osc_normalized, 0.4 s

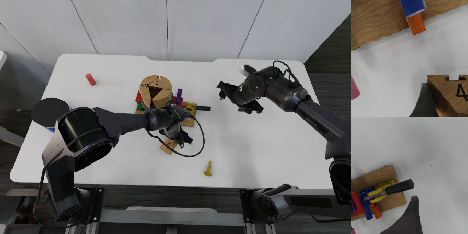R 326 -216 205, 29 5 -96, -50 -84 -20, 71. L 247 -4 57, 11 -7 -99, -51 -86 0, 55. Camera -12 3 765, 44 -2 -90, 0 -100 2

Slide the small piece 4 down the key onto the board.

[0.000, 0.000, 0.000, 0.000, 0.000, 0.000, -0.43, 0.116, -0.052, 0.420, -0.367, -0.160, -0.039, 0.73]
